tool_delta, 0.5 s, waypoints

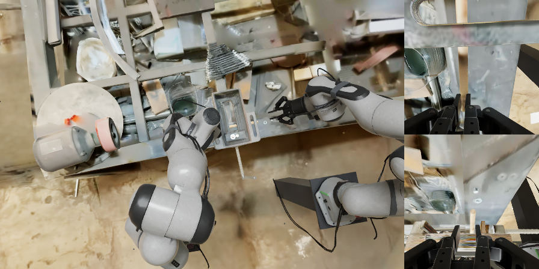R 333 1286 235, -71 69 -16, 21 -1 -98, 27. L -51 1325 160, -25 97 -5, 16 -1 -99, 11. Camera 1361, 0 99 11, 100 0 0

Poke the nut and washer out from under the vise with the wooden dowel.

R504507497502535502499 L413505519502504500490
